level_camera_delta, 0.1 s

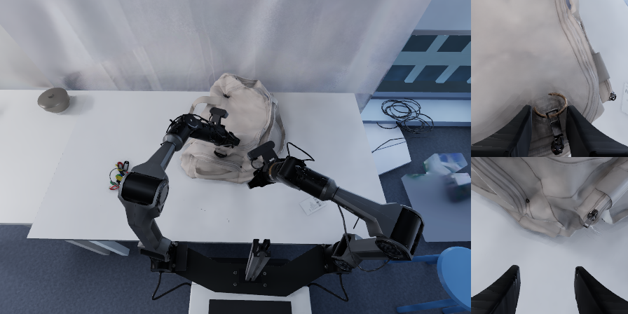R 89 748 378, -20 88 43, 86 -6 51, 43. L -10 765 517, 67 70 23, 67 -44 -60, 27. Camera 945, -1 86 51, 100 1 0

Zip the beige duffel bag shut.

R500500500500500500501 L504497487515519513485
